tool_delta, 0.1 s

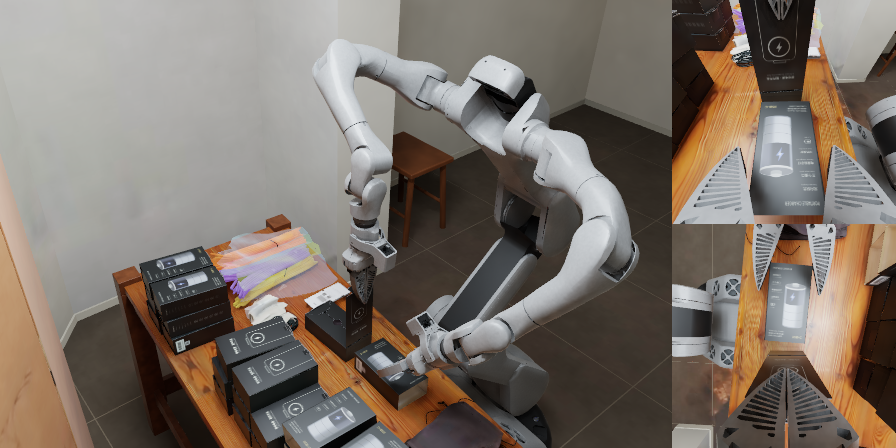R 70 1142 1326, 0 100 0, -75 0 -66, 0. L 162 1257 1209, -40 75 53, 80 0 59, 114. Base. Head 0 49. Camera 1353, 0 56 83, 100 0 0

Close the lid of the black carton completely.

R489500505 L500500500500500500501 B500500500 E500500
